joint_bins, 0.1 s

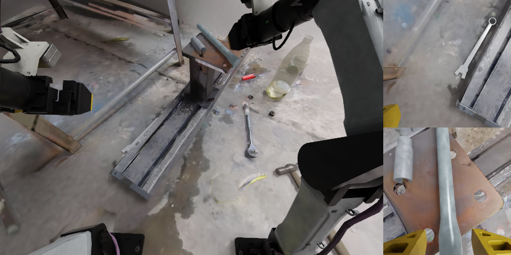R joints 5 116 136 -68 -19 -14, 491 -127 338, 60 39 -70, 48 -87 -8, 36. L joints 13 76 97 -82 6 11, 273 276 322, 48 1 -88, 1 -100 -1, 94. Camera 57 -12 577, 53 3 -84, 3 -100 -1

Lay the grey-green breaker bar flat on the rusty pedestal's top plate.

127 127 128 127 128 128 101 128 128 128 128 128 128 255
